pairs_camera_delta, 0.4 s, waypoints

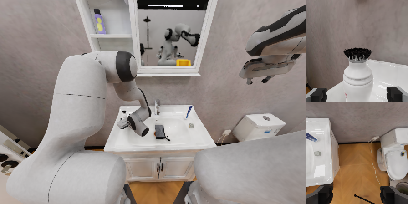R 569 -112 502, 16 76 62, 99 -10 -14, 60. L -245 137 831, -68 -26 68, 73 -34 59, 76. Camera 612, 0 -83 -55

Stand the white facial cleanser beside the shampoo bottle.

R: rotation rx=+0.1 ry=-0.3 rz=+0.1 | L: position x=-13 y=-2 z=+17 rotation rx=-0.4 ry=+2.2 rz=+0.0 grip=+1
